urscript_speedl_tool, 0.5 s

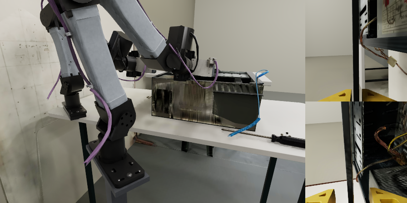R 137 79 681, 37 18 91, -7 98 -16, 25. L -23 79 763, 66 16 73, -7 99 -14, 4. Camera 289, 0 30 95, 100 0 0

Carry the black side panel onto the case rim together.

speedl(in_tool([-0.002, -0.014, -0.075, -0.32, 0.01, -0.01]), a=5) # right
rq_move(185) # right
speedl(in_tool([-0.003, 0.056, 0.002, 0.18, -0.02, 0.05]), a=5) # left
rq_move(255) # left
